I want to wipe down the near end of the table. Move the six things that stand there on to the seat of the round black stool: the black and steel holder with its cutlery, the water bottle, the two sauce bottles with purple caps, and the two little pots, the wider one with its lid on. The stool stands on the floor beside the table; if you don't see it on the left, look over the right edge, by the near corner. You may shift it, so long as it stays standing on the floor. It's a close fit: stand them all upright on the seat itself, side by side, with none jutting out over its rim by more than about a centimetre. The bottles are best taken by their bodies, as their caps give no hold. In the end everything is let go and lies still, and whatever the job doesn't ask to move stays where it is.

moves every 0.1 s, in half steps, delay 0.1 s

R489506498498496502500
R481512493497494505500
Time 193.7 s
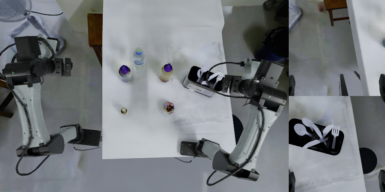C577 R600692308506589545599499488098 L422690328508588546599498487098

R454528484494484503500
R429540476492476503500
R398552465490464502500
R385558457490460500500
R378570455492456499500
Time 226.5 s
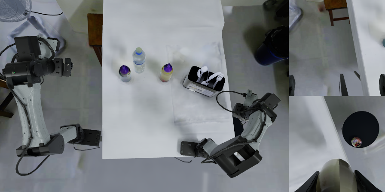C577 R628749285506598518594501465040 L422690328508588546599498487098

R634574486515516491490
R626584488516510487490
R622592487516508487490
R613602486514506487490
R607610485514504487490
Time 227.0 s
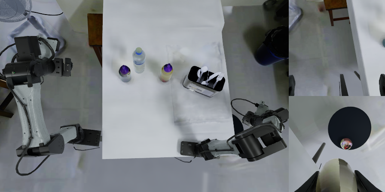C577 R648769277507598518588502452040 L422690328508588546599498487098

R603612488514504485490
R606614491515504481490
R604616490515506481490
R601618488513508481490
R598620483513512483490
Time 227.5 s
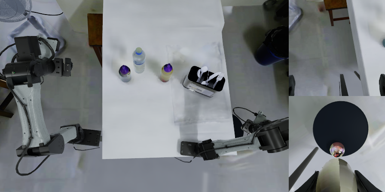C577 R662801269508598517583503445040 L422690328508588546599498487098

R596622479511516484490
R591624474512518486490
R586624471510520488490
R578622468508522490490
R572620469509524492490
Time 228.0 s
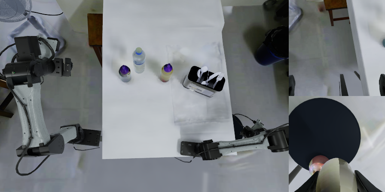C577 R674831262514598517577500436040 L422690328508588546599498487098

R558610473509522492490
R548602475507520495490
R534586484506516497490
R528576489506512497490
R519556495506508499490
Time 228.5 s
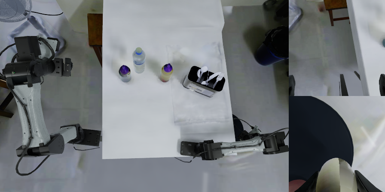C577 R682854256518597516569499428040 L422690328508588546599498487098

R515542495504506499490
R512524498
R510514500
R508506499
R508502499
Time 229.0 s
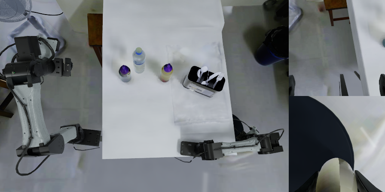C577 R684863256520597516567499426040 L422690328508588546599498487098

R504500497
R506500497
R504500497
R504500497
R504500497
R504500497
R504500497
R504500497
hold
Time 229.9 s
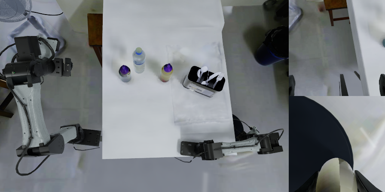C577 R684863256520597517567499426040 L422690328508588546599498487098

hold
hold
hold
R499500504
R501498504
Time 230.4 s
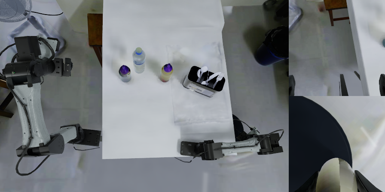C577 R685863255520597517566499425040 L422690328508588546599498487098

hold
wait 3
R502504500
R502510500
R502520498
R499528496
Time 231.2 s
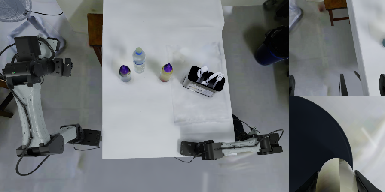C577 R685864256520596518566500425040 L422690328508588546599498487098

R495530495
R495528497
R496520499
R500512500
R500506500
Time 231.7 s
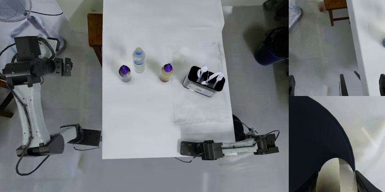C577 R685869255520596518566500425040 L422690328508588546599498487098

hold
hold
hold
hold
R498508500
R500516500
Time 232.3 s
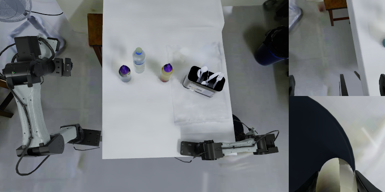C577 R685870255520596518566500425040 L422690328508588546599498487098

R498514500500498500533
R498508498500498500533
R491506497500498500529
R492506499
R494504499
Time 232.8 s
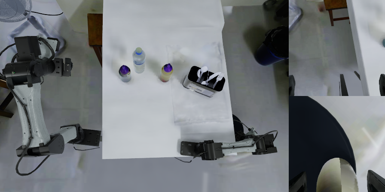C577 R685871256520596518566501425071 L422690328508588546599498487098

R494504499
R496504499
R509488496499498496500
R526472495500500490500
R521456492500500490500
R519440493500498490500
R527408491500498488500
R543384490501498484500
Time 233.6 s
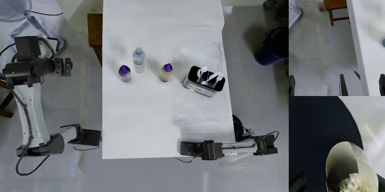C577 R680871254517597518565503424071 L422690328508588546599498487098

R543362492501500482500
R535352494499500484500
R513346504498504488500
R498344511497506492500
R484340523495514497505
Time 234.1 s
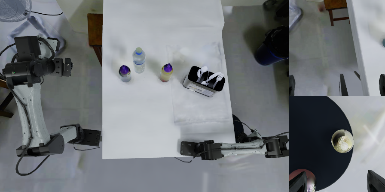C577 R677848252518597518564503423071 L422690328508588546599498487098

R478338534493518497505
R469336544492524499511
R461338545492528501508
R455342543494534501512
R448344538496536499508
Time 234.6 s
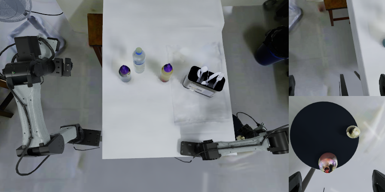C577 R669818261518597516557502418085 L422690328508588546599498487098

R443348534497538496506
R441350535499538494500
R439352535500536488500
R435354534501534484500
R422360532503528481500
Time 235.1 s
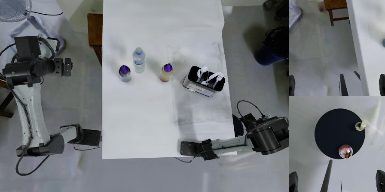C577 R659791271523596515544503410092 L422690328508588546599498487098

R416368531503522481500
R403380525503512481500
R392392521501504482500
R378406513501494482500
R372416509499486482500
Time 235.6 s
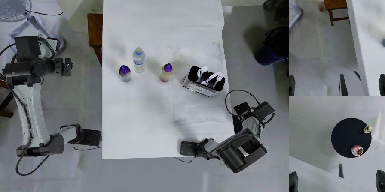C577 R639761284537590522543504410092 L422690328508588546599498487098

R368426501499478482500
R369434497499472484500
R373442494501468484500
R377448493501464484500
R383454503503462483500
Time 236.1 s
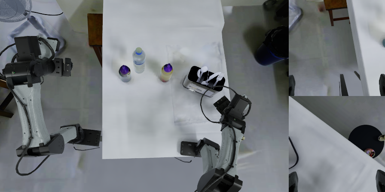C577 R614746291537585537564505423092 L422690328508588546599498487098

R391454513507462481500
R398446530515466479500
R401434546523468480500
R399428559531472482500
R393426564536476484500
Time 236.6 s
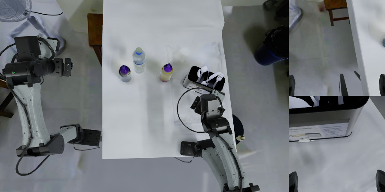C577 R582738296523581554591502458092 L422690328508588546599498487098

R386426567540478485500
R378420568545480490500
R376418569550484495500
R374418569553486499500
R391434570551490501500
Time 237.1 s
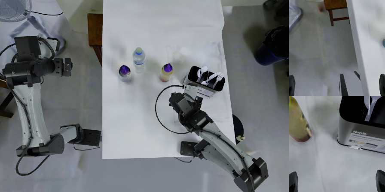C577 R555731306513572568599497484092 L422690328508588546599498487098

R407446571547494502500
R436462576541500505500
R453470577538500506500
R474474572534502506500
R489478563527504505500
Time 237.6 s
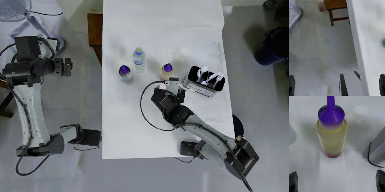C577 R539732315507563577600497493092 L422690328508588546599498487098

R502480548523506504500
R506484533519504503500
R505482519514502501500
R504484511513502502500
R503484508510502500500
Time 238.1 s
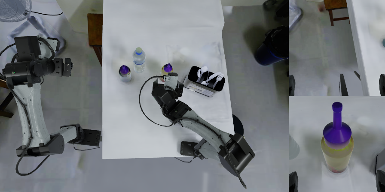C577 R537732323506557582600500492092 L422690328508588546599498487098

R505486505510504500500
R505488505508504501500
R507488505508504501500
R507486505508504501500
R507486505510504500500
R507486505510504500500
R507486505510504500500
R507486505508504501500
R507488505508504501500
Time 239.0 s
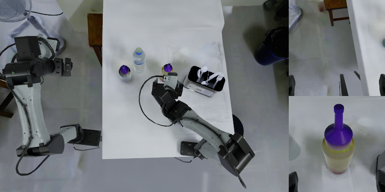C577 R536732324506556582600500493092 L422690328508588546599498487098

R509488505508504501500
R507488503508504501500
R509488503508504499500
R509488503508504499500
R509488503508504499500
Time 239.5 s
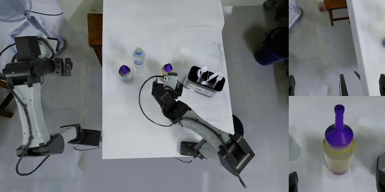C577 R536732324506556583600501493092 L422690328508588546599498487098

R509488503508504499500
R509488503508504499500
R511488504506506501500
R511488504506506501500
R509488503506504501500
R509488503506504499500
R509488503506504499500
R509488503506504501500
R510492508506504499500
R508496513506504499500
R509508529506504501500
R507518539506504501500
R507526552508502501500
R504530556508500501500
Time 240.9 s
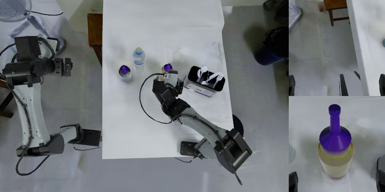C577 R538735328508556582600499491092 L422690328508588546599498487098

R502528559509498503500
R498522557509498505500
R495512550511498506500
R492502544511498506500
R490490536513498506500
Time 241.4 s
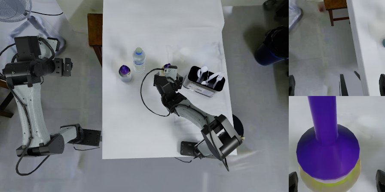C577 R540745337509557581600498490092 L422690328508588546599498487098

R491482530513498506500
R492474524513498506500
R493474519511500504500
R495476515509500505500
R494478513509502503500
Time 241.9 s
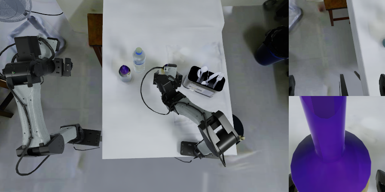C577 R540747339507556582600499492092 L422690328508588546599498487098

R494476513509502503500
R496476513509502503500
R496476513509502503500
R496476513509502503500
R496476513509502503500
R496476513509502503500
R496476513509502503500
R498478511509502503500
R499482508507502503500
R501488506
R503490504
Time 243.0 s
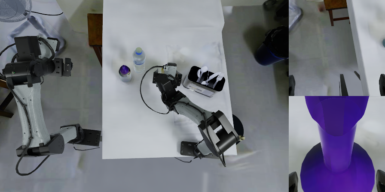C577 R539745341506555584600501492092 L422690328508588546599498487098

R503490504
R503492504
R503492504
R503492504
R502492502
R502492502
R502492502
R502492502
R502492502
R502492502
R502492502502502500460
R502494502502502500460
R502494502502500500460
R502496500502500500460
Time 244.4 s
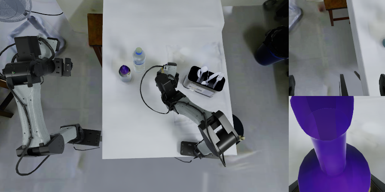C577 R539744341507554584600501491060 L422690328508588546599498487098

R500496500502500500460
R500496500502500500460
R500496500
R502496500
R502496502
R502496502
R500496500
R500496500
R500496500
R502496502
R502496502
R502496502
R500496500
R500496500
R502496500
R502496502
R502496502
R502496500
R500496500
R500496500
R502496500
R502496502
R502496502
R502496500
R500496500
hold
R502496500
R502488502
R502482502
R502462502
R502442502
R512414512
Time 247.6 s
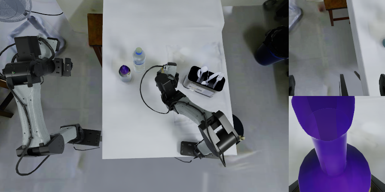C577 R539744341507555583600499492059 L422690328508588546599498487098

R521392525505502503490
R544390543
R560402552
R586426560498494500490
R599440564496490499490
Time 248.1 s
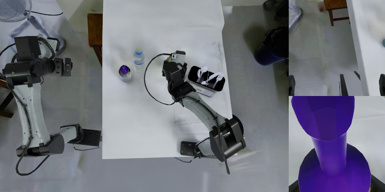C577 R548726350511552585599501486059 L422690328508588546599498487098

R612452559498486500490
R615454555500484502490
R616464536500480502490
R618468524500478502490
R614474502500476502490
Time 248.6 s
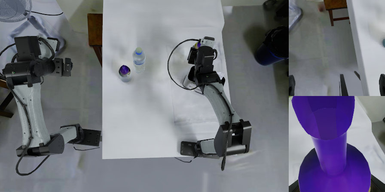C577 R576720360515553583598499482059 L422690328508588546599498487098

R613472486503474504490
R608474467505474503490
R605474453509474503490
R596484436509474503490
R588504425508472501490
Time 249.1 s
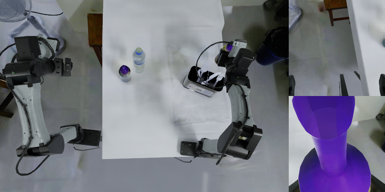C577 R609720356515556581599499483059 L422690328508588546599498487098

R579530419506472501490
R573542420507472503490
R565552421510472500490
R560558428512472500490
R553580430512472500490
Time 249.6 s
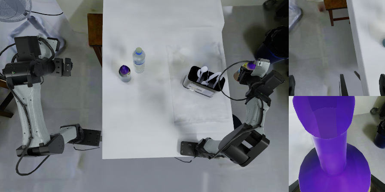C577 R637729335513558581599499484059 L422690328508588546599498487098

R547598431511472502490
R534608429511474502490
R528608430512474500490
R518608432514474500490
R514612432516476499490
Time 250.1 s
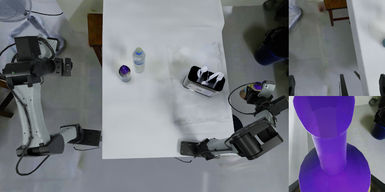C577 R651749318511559580599501486059 L422690328508588546599498487098

R508614432516478499490
R502618431516480499490
R500616431518484499490
R500614431518488499490
R506610432518494499490
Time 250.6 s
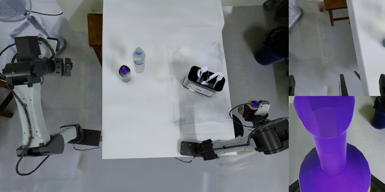C577 R660777300510560579599501487059 L422690328508588546599498487098

R514604432520498497490
R523600433519504495490
R522602431520506497490
R515602436520508498490
R510600441520510500490
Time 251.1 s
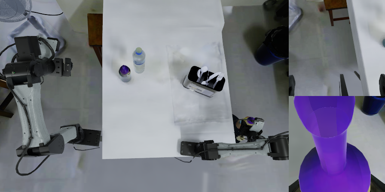C577 R667804280518561577598499478059 L422690328508588546599498487098

R499592458521508502490
R493586471521504504490
R484574489521500504490
R476564504521496504490
R468546516521494506490
